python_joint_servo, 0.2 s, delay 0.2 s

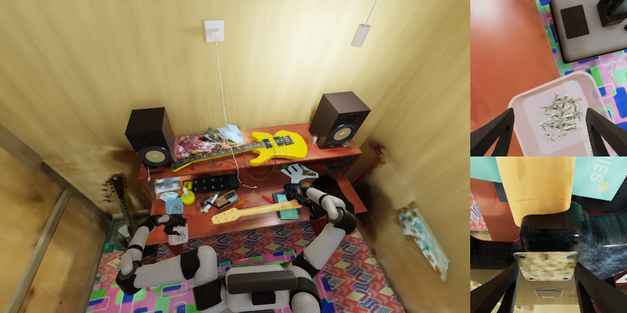R joints 48 153 40 -100 31 14 -49, 488 -407 117, 6 -32 -95, 99 13 2, 50. L joints -11 84 -24 -94 8 -30 -70, 344 371 99, -11 -46 -88, -97 23 0, 65. Camera -57 76 1228, 64 -4 -77, -6 -100 0
right.servo_j([0.837, 2.663, 0.703, -1.739, 0.536, 0.238, -0.863])
right.gripper.move(0.050)
left.servo_j([-0.188, 1.460, -0.416, -1.637, 0.146, -0.516, -1.227])
left.gripper.move(0.065)

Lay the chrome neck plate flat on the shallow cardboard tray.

right.servo_j([0.656, 2.608, 0.655, -2.022, 0.398, 0.244, -0.774])
right.gripper.move(0.007)
left.servo_j([-0.252, 1.447, -0.430, -1.763, 0.138, -0.433, -1.280])
left.gripper.move(0.066)
